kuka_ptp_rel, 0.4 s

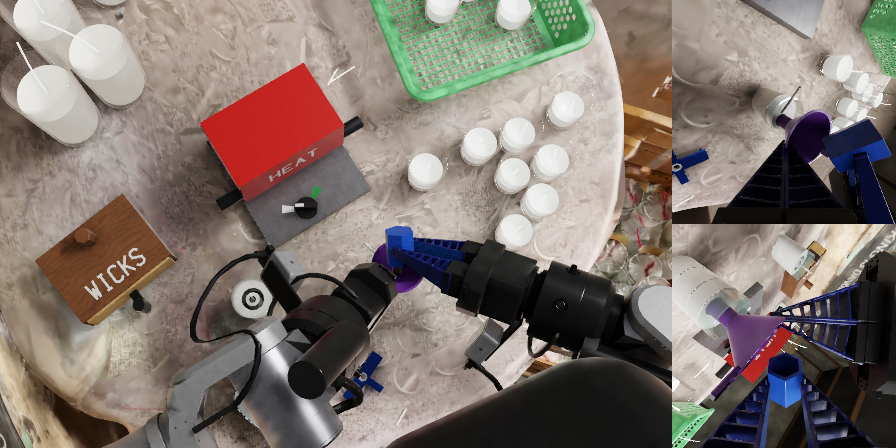R joints 24 -29 16 -108 57 -30 -153, 292 -104 141, 67 70 -26, -31 57 76, 30. L joints -40 36 -66 -119 29 61 -24, 266 -70 101, 27 -51 -81, 41 -71 58, 2. Camera 184 30 1044, 18 -8 -98, -41 -91 0

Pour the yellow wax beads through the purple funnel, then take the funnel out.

R: PTP_REL {A1 -1.57, A2 -4.39, A3 2.36, A4 -2.13, A5 1.26, A6 4.08, A7 8.23}
R: GRIP(22.8)
L: GRIP(0.0)
